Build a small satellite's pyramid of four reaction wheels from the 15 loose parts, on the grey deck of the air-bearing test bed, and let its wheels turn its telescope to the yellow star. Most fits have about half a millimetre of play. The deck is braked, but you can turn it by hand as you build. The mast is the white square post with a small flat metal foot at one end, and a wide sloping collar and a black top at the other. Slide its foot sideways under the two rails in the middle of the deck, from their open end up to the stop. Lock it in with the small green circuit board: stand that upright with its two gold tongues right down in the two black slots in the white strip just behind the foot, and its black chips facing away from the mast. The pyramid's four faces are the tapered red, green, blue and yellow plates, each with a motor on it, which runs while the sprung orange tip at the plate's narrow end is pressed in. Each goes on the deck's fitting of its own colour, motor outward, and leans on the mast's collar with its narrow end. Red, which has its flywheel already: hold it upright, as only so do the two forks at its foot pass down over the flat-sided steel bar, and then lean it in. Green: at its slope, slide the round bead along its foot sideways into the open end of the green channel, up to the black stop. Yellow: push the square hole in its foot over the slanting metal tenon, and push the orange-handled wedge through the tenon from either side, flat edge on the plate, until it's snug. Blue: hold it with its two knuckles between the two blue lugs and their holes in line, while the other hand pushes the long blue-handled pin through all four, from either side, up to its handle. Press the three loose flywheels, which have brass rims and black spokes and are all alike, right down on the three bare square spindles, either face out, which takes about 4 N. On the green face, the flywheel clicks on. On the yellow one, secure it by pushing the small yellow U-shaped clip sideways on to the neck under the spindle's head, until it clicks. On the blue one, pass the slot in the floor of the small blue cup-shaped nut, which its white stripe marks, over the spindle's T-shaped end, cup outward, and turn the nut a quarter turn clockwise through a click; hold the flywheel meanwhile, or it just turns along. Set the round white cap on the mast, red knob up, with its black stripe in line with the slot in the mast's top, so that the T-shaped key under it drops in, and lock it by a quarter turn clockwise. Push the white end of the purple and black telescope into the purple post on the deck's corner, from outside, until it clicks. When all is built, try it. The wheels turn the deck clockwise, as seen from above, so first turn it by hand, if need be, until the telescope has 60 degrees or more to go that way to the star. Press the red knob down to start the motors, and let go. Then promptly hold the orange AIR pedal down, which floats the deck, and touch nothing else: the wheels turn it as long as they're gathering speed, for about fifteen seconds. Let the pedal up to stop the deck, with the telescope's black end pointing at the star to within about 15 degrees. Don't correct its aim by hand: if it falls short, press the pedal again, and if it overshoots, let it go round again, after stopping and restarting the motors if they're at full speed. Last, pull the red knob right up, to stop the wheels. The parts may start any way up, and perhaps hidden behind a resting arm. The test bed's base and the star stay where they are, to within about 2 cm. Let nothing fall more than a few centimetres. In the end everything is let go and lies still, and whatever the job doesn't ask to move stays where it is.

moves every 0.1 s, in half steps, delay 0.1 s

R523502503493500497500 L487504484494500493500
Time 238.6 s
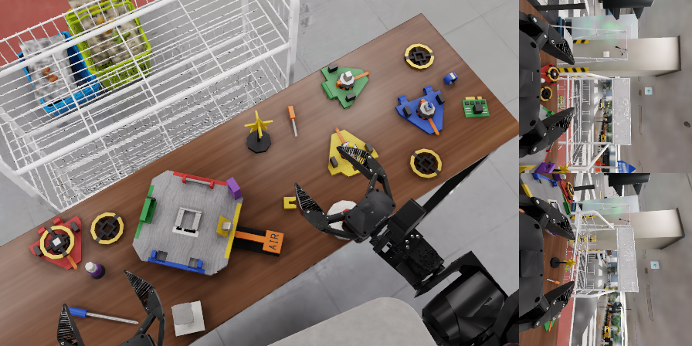C569 R523713343432501573573502568098e618697226 L437707290449494586586500551098e499699154

R543504505483500495500 L474508470488502487500
R560502507475502492500e575458518 L465506460482502482500e447468446
R563500509470502490500e582452527 L464506457477502478500e432464444
R559500505469502485500 L469500459475504477500
R556496506469504485500 L467498458476502475500
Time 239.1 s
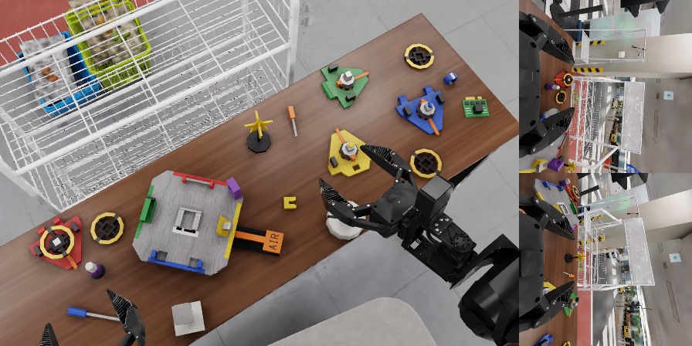C569 R535716344434521572575513565098e629690229 L430712282451516586586492550098e491694146

R553494507469506487500 L466496462476500475500
R554494511469506487500 L463496463475498477500e444504505
R551492512470508488500e520502556 L462492465476496479500e430514519
R551490517473508487500e519508570 L460494466475498481500
R552494515472508484500 L459496468476496479500
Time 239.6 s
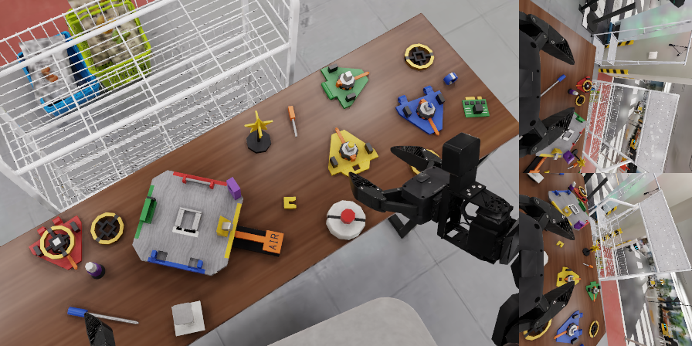C569 R548718344441550563580525554098e635688237 L424715272461548578583481553098e479694147

R554492520472512484500 L450496464475494481500
R554492522473512487500 L452498465474494479500
R556496523471512486500 L452504465472492478500
R559502520470514483500 L455510462472492478500
R560504516470514483500 L462514461473494476500
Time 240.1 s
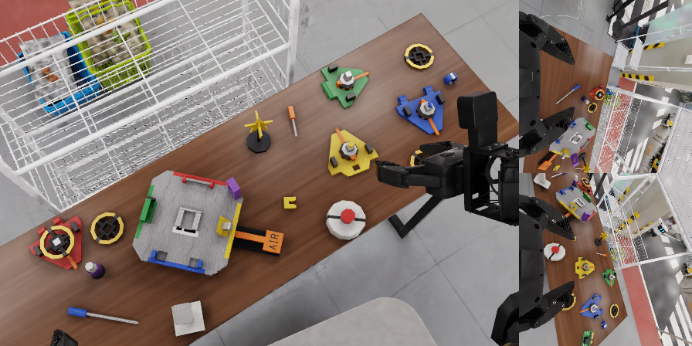C569 R561717346455574550588528539098e641685258 L416715263471573562576477561098e454692155

R558506511474512485500 L464516461474494479500e424418486
R552506511479510487500 L467514465479494483500e442430489
R540506508485510489500 L475512470482494486500
R528504505490506492500 L481508479488494493500
R522502505493504495500 L485508483492498494500
